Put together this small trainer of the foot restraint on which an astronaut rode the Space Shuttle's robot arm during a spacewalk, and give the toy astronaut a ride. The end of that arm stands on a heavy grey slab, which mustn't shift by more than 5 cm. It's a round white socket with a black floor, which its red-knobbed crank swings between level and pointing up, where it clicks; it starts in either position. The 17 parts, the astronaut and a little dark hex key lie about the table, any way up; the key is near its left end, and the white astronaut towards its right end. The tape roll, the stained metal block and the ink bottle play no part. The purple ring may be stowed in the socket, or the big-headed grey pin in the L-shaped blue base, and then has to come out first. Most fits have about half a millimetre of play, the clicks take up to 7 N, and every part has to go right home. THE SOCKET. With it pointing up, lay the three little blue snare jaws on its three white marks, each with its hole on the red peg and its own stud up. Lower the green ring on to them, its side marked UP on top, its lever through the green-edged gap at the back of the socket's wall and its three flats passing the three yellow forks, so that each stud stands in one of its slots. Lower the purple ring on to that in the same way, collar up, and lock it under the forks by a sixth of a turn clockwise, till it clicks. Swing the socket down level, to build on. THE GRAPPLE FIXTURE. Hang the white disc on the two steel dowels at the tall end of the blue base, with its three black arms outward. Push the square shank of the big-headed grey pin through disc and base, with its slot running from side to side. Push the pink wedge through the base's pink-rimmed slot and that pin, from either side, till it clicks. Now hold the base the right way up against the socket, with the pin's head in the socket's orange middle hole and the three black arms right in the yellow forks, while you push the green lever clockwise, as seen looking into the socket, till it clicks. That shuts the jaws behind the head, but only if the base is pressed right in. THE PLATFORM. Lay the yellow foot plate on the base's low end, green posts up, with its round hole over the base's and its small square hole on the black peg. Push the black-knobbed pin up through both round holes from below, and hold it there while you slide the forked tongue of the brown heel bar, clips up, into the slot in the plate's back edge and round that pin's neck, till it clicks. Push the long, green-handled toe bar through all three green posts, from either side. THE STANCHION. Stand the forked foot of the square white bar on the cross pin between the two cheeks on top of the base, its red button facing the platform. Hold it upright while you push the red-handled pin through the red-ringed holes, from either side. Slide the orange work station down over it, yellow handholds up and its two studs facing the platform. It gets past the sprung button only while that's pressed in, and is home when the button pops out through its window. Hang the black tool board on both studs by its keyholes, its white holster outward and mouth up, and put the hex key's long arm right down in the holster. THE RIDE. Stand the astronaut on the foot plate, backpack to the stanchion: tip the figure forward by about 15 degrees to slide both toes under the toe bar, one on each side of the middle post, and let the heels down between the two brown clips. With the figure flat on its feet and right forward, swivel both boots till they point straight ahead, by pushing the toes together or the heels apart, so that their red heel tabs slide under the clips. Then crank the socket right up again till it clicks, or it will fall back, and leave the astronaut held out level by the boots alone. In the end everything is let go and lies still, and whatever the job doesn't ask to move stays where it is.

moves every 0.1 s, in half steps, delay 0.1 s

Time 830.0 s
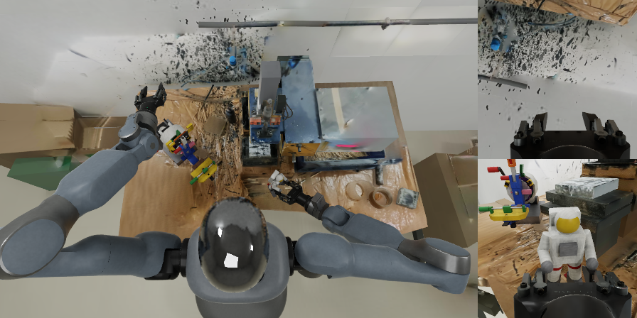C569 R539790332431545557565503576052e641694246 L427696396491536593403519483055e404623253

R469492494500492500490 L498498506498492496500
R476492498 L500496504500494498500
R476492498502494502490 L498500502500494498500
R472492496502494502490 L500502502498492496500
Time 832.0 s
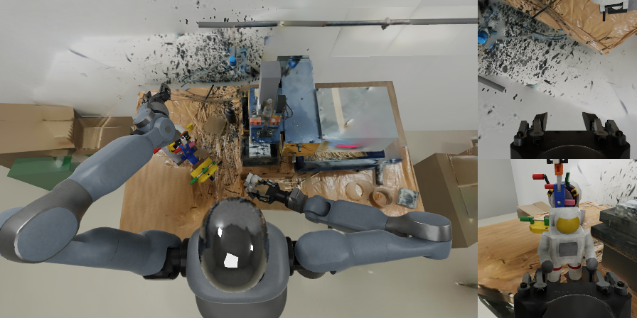C569 R512785328419542541546503589052e640701266 L428699395474551582415529456055e410620261

R482496497500496502490 L504506498498496498500
R482494495500496502490 L504508496496496496500
R484496497500496500490 L504504498
R486496499500496500490 L504502500498496498500
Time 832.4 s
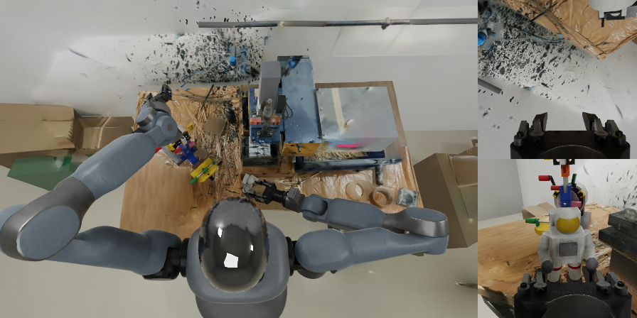C569 R509786327418542539544503590052e639702269 L429700394473553581417530453055e410620262

R486492499 L502504498
R488494497500496502490 L504502500498498498500
R488496497 L502504498
R490496501 L502502500498498498500
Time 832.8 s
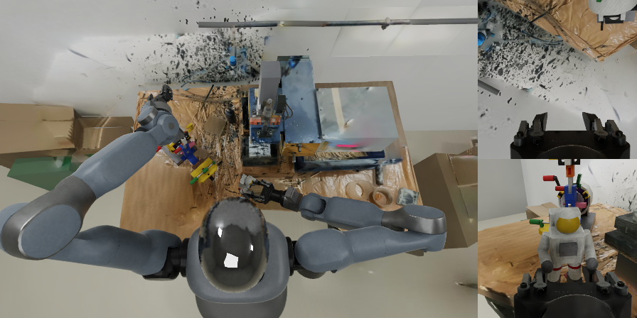C569 R507785327417542537542503591052e639702271 L429701394473554580418530451055e411620262

R490496501500498500490 L502504500
R490496499 L502502500498498498500
R488494499 L502504498
R488496499500498502490 L502502500498496498500
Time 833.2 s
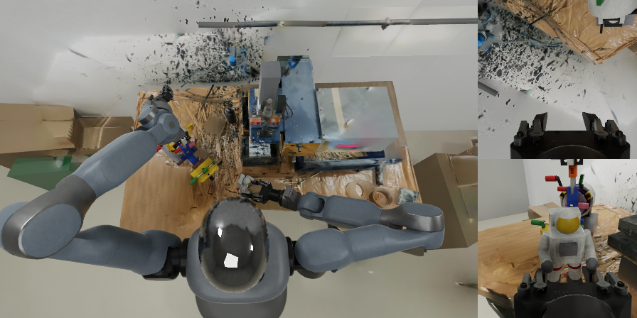C569 R505785327417542536541503591052e639703273 L429701393472556578419530450055e411620263

R488496497 L504504500
R490496499500496502490 L504500500498498498500
R492496499 L502502498
R492496501 L502502500498498498500
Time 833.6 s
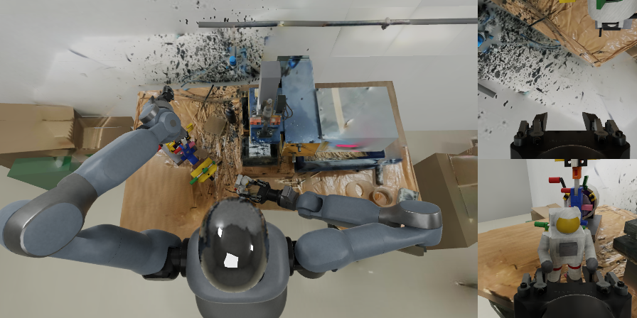C569 R503784326416541534539504592052e638703275 L430702393471557577420530448055e411620263

R494498500
R496498498
hold
hold
